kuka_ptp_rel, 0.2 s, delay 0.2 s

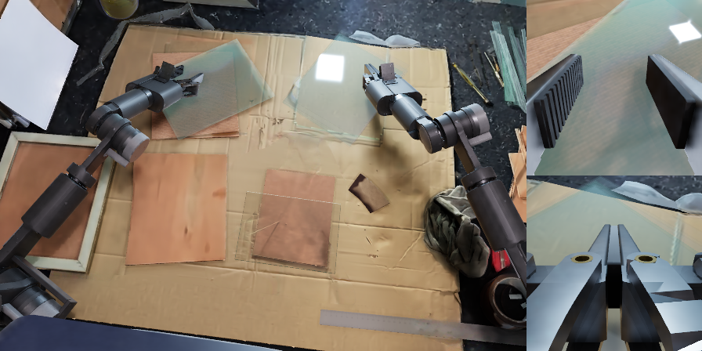R joints -51 73 53 -70 21 38 14, 790 -186 61, 81 25 -53, 30 -95 0, 0. L joints -106 -92 119 -84 7 45 -16, 745 228 27, 79 -25 -57, -30 -95 0, 44. Camera 49 -49 975, 43 6 -90, 14 -99 0

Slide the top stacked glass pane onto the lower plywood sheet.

L: PTP_REL {A1 0.58, A2 0.67, A3 -0.03, A4 -1.23, A5 -0.40, A6 0.41, A7 0.14}
L: GRIP(46.5)
